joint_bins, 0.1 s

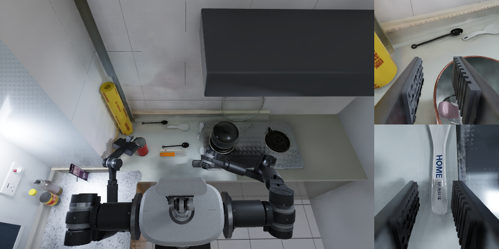R joints -53 76 21 -104 15 96 73, 415 -143 39, 43 -1 -90, -4 -100 -1, 26. L joints 77 100 -87 -106 -15 62 25, 551 329 155, 80 -38 -46, -42 -91 0, 25. Camera -130 -2 1444, 52 -3 -85, -2 -100 2

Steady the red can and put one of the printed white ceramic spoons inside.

130 128 125 129 130 127 131 81 130 124 133 129 127 124 122 79
